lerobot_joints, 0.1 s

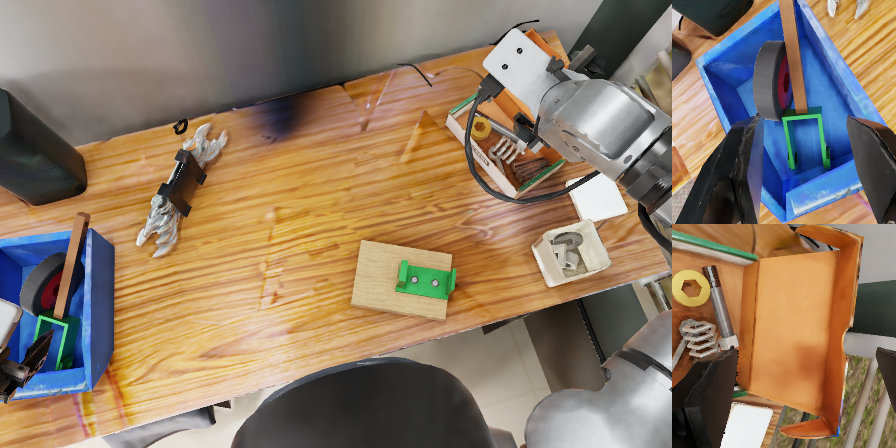R joints -83 -81 70 -1 73 67 -13, 354 -318 141, 56 -37 -75, 34 -72 61, 77. L joints -90 126 -97 -19 -60 20 -30, 247 305 128, 61 -20 -77, -58 -78 -25, 46. Camera 87 15 698, 30 -8 -95, -27 -96 0
{"right_j1.pos": -83.2, "right_j2.pos": -80.7, "right_j3.pos": 70.3, "right_j4.pos": -0.6, "right_j5.pos": 73.4, "right_j6.pos": 67.1, "right_j7.pos": -13.1, "right_grip.pos": 96, "left_j1.pos": -90.4, "left_j2.pos": 126.0, "left_j3.pos": -96.9, "left_j4.pos": -19.2, "left_j5.pos": -59.8, "left_j6.pos": 20.0, "left_j7.pos": -30.0, "left_grip.pos": 58}

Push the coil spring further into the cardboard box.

{"right_j1.pos": -84.3, "right_j2.pos": -78.1, "right_j3.pos": 68.3, "right_j4.pos": 1.3, "right_j5.pos": 79.1, "right_j6.pos": 70.4, "right_j7.pos": -15.4, "right_grip.pos": 96, "left_j1.pos": -90.4, "left_j2.pos": 126.0, "left_j3.pos": -96.9, "left_j4.pos": -19.2, "left_j5.pos": -59.8, "left_j6.pos": 20.0, "left_j7.pos": -30.0, "left_grip.pos": 57}
